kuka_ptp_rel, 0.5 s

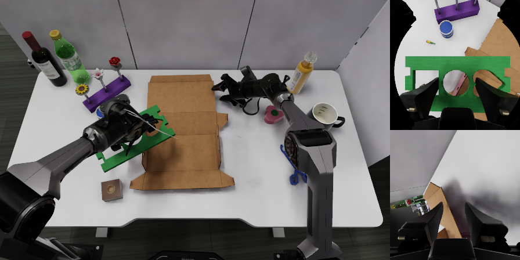R joints 8 145 -113 56 47 1, 558 -94 47, 34 68 -65, -33 -56 -76, 47. L joints -32 99 -69 20 57 -73, 340 179 133, 27 16 -95, 53 -85 1, 82. Camera -7 -13 853, 45 1 -89, 2 -100 0

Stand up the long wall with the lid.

R: PTP_REL {A1 -0.03, A2 2.93, A3 -3.15, A4 2.48, A5 -0.57, A6 0.14}
R: GRIP(48.0)
L: PTP_REL {A1 -7.77, A2 5.84, A3 -5.50, A4 -0.50, A5 -1.27, A6 5.75}
L: GRIP(76.4)
